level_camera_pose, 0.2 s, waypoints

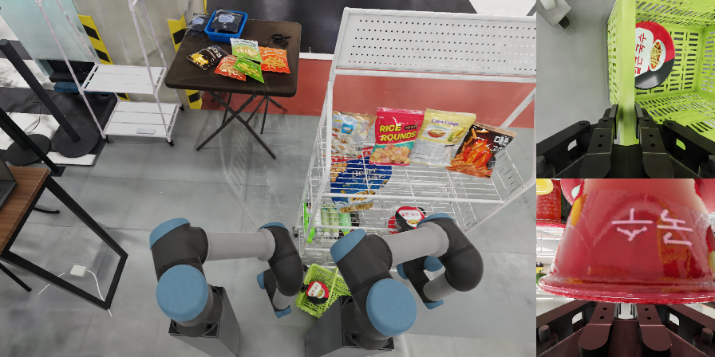R 735 1326 692, -1 26 97, -100 0 -1, 9. L 209 1661 409, 34 93 -17, 83 -38 -41, 17. Camera 1849, 2 83 56, 100 -2 0
R684832423499526597400500499009 L552915352534593483583462459017

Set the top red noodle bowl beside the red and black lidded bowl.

R684832422500526596400500500008 L552915352534593483583462459000
